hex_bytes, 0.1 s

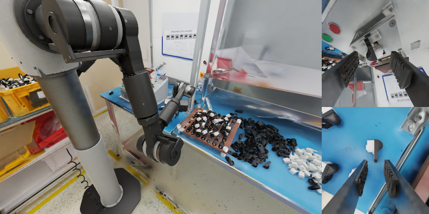R 105 571 747, 7 92 38, 99 -1 -16, 26. L -199 393 987, 54 77 35, -33 -19 92, 51. Camera 629, 0 57 82, 100 0 0

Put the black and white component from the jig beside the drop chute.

800800800800800800AAF8157DD8477F980180F5CC
